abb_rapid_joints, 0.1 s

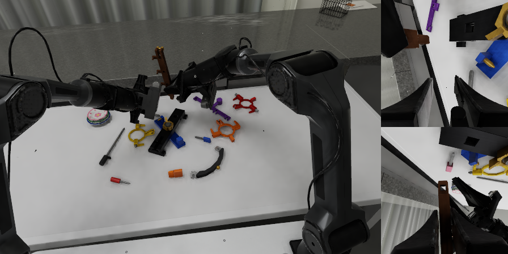R joints 16 120 -87 69 39 75, 477 -12 124, 39 76 -52, -92 34 -20, 12. L joints -24 117 -73 90 -16 0, 487 46 72, 59 -51 -62, -57 29 -77, 29. Camera -172 -31 582, 72 -4 -70, -9 -99 -4
T_ROB_R: MoveAbsJ [16.3,120.3,-87.4,68.9,39.3,74.6], vmax, fine, tool0;
T_ROB_R: g_MoveTo 11.9;
T_ROB_L: MoveAbsJ [-23.8,117.0,-72.8,90.5,-16.2,0.3], vmax, fine, tool0;
T_ROB_L: g_MoveTo 28.7;

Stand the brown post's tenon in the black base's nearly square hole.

T_ROB_R: MoveAbsJ [15.2,118.6,-82.5,74.8,41.6,74.5], vmax, fine, tool0;
T_ROB_R: g_MoveTo 0.0;
T_ROB_L: g_MoveTo 29.5;
